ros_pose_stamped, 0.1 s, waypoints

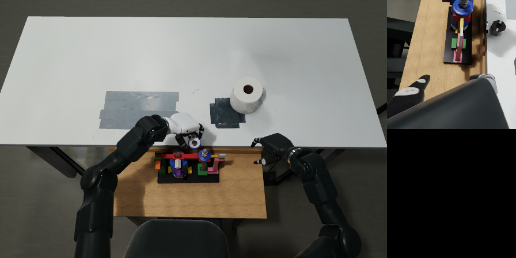R 464 -237 174, -8 64 -77, 99 13 0, 54, tips -16 75 196, -9 142 189, -19 101 133, -40 110 125, -61 122 120. L 490 -19 198, -49 -43 -76, 68 -73 -3, 45, tips 62 85 161, 54 163 157, 50 112 118, 72 114 107, 94 120 97. Camera 77 -37 1145, 44 2 -90, 5 -100 0
right_pose: {position: {x: 0.4638, y: -0.2372, z: 0.1743}, orientation: {x: -0.621, y: -0.705, z: -0.226, w: 0.258}}
right_gripper: {position: 0.0543}
right_thumb: {thumb_x: -0.0156, thumb_y: 0.0754, thumb_z: 0.1961}
right_index: {index_x: -0.0086, index_y: 0.1419, index_z: 0.1885}
right_middle: {middle_x: -0.0186, middle_y: 0.1006, middle_z: 0.1334}
right_ring: {ring_x: -0.0400, ring_y: 0.1098, ring_z: 0.1254}
right_little: {little_x: -0.0608, little_y: 0.1222, little_z: 0.1201}
left_pose: {position: {x: 0.4903, y: -0.0194, z: 0.1985}, orientation: {x: 0.871, y: 0.350, z: -0.325, w: 0.115}}
left_gripper: {position: 0.0452}
left_thumb: {thumb_x: 0.0617, thumb_y: 0.0850, thumb_z: 0.1611}
left_index: {index_x: 0.0539, index_y: 0.1632, index_z: 0.1573}
left_middle: {middle_x: 0.0503, middle_y: 0.1120, middle_z: 0.1179}
left_ring: {ring_x: 0.0718, ring_y: 0.1141, ring_z: 0.1070}
left_little: {little_x: 0.0941, little_y: 0.1196, little_z: 0.0967}

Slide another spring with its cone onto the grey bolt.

right_pose: {position: {x: 0.4635, y: -0.2368, z: 0.1747}, orientation: {x: -0.623, y: -0.702, z: -0.231, w: 0.257}}
right_gripper: {position: 0.0594}
right_thumb: {thumb_x: -0.0157, thumb_y: 0.0770, thumb_z: 0.1959}
right_index: {index_x: -0.0088, index_y: 0.1409, index_z: 0.1884}
left_pose: {position: {x: 0.4671, y: -0.0577, z: 0.2180}, orientation: {x: 0.887, y: 0.308, z: -0.325, w: 0.109}}
left_gripper: {position: 0.0252}
left_middle: {middle_x: 0.0503, middle_y: 0.1120, middle_z: 0.1178}
left_ring: {ring_x: 0.0717, ring_y: 0.1141, ring_z: 0.1069}
